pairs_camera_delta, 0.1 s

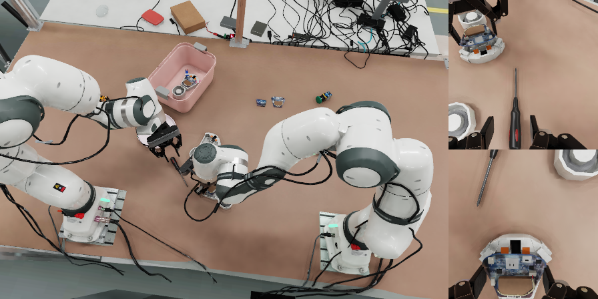R -62 155 1110, -2 41 91, 64 -70 32, 71. L -219 31 1112, 25 76 60, -86 45 -22, 48. Camera 1122, 2 -41 -91

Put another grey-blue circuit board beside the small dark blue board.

R: position x=+6 y=-12 z=-11 rotation rx=-0.4 ry=+0.6 rz=+1.2 grip=-40 | L: position x=+9 y=-28 z=-14 rotation rx=+1.1 ry=-3.5 rz=-5.8 grip=+40
